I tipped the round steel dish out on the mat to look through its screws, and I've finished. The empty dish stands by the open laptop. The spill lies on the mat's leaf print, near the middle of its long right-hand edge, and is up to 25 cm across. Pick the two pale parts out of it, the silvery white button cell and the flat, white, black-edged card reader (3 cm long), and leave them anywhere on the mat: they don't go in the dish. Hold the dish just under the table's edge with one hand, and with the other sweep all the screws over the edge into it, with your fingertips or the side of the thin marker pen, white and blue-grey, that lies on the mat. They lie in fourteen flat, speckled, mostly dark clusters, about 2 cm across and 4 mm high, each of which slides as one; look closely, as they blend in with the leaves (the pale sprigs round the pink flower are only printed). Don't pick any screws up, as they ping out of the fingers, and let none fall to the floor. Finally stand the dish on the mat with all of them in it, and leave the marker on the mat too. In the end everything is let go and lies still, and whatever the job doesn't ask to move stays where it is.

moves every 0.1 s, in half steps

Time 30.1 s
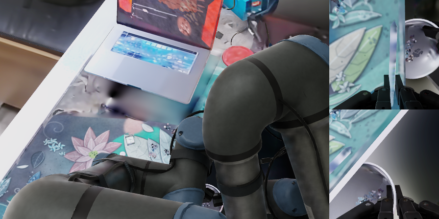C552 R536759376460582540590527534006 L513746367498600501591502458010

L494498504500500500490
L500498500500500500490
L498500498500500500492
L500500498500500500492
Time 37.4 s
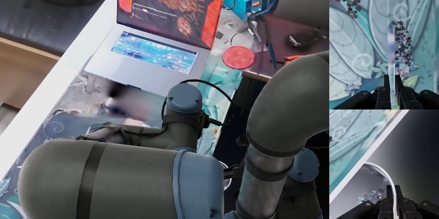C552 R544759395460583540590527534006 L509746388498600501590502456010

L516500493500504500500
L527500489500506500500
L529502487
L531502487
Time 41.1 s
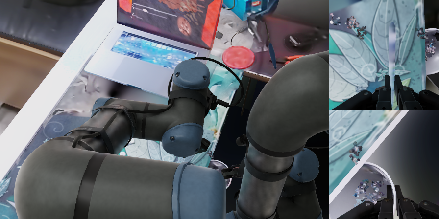C552 R544759395460583540590527534006 L511733397498600502588503453008

L440460591
L448466578
L466478553
L476484537
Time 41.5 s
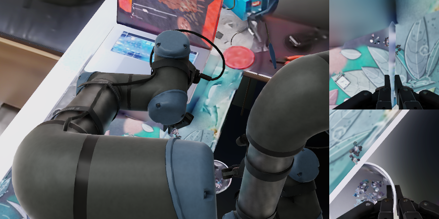C552 R544759395460583540590527534006 L502727411498600502588503453008

L491494514
L496496506
hold
hold
R504500510 L492508502
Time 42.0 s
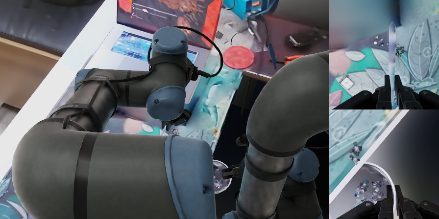C552 R544759396460583540590527534006 L501726412498600502588503453008

R507500518 L486514505
R514500535 L467536513500502500492
R518500543 L455550520500504500492
R522500551 L451562520500506500492
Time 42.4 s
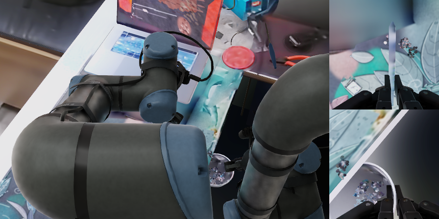C552 R546759402460583540590527534006 L495733414498600501587502452008

R520500551 L459560516
R516500541 L478554509
R513500531 L490548504
R507500514 L500532500
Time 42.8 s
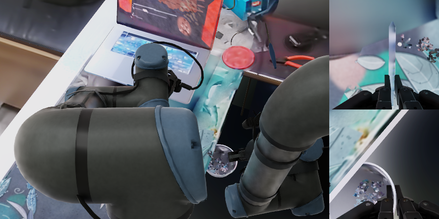C552 R549759409460582540590527534006 L491743416498600501587502451008

R502500506 L500520500
L500506502500500500514
hold
hold
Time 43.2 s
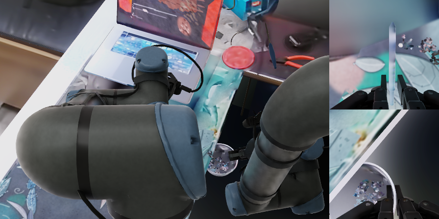C552 R549759409460582540590527534006 L491744416498600501587502451019

L500500500500500500492
L500500500500500500488
L500500500500500500489
hold
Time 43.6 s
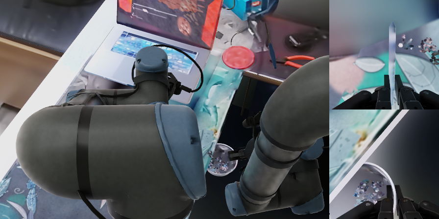C552 R549759409460582540590527534006 L491744416498600501587502451009

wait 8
L504502498
L506504496
L523504489
L535502482
L549502474
